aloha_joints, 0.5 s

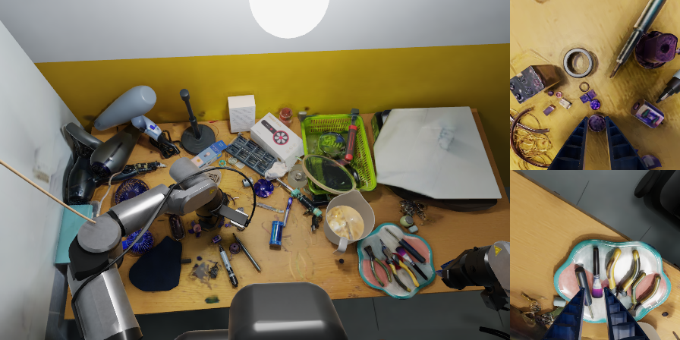R joints -70 -125 92 -104 62 -55 -136, 234 -508 116, 12 8 -99, -56 83 0, 20. L joints -83 46 -82 -78 -79 -67 -23, 413 102 19, -8 -19 -98, -91 40 -1, 18. Camera 73 17 1111, 43 -2 -90, -3 -100 1
[-1.456, 0.806, -1.436, -1.360, -1.387, -1.176, -0.397, 0.18, -1.222, -2.181, 1.610, -1.816, 1.084, -0.952, -2.381, 0.20]

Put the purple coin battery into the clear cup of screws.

[-1.479, 0.826, -1.425, -1.383, -1.377, -1.196, -0.409, 0.11, -1.222, -2.181, 1.610, -1.816, 1.084, -0.952, -2.381, 0.19]
